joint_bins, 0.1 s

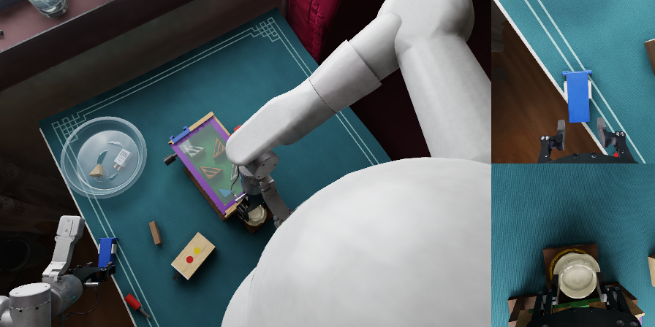R joints 83 20 -124 -103 -9 -16 49, 207 -20 54, -28 12 -95, -12 98 16, 47. L joints 12 87 29 -110 -65 38 -5, 283 375 60, 22 -14 -97, -51 -86 1, 42. Camera 124 56 916, 22 -14 -97, -52 -86 0

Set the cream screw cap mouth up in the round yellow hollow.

128 128 128 128 128 128 128 129 128 128 128 128 128 128 128 152
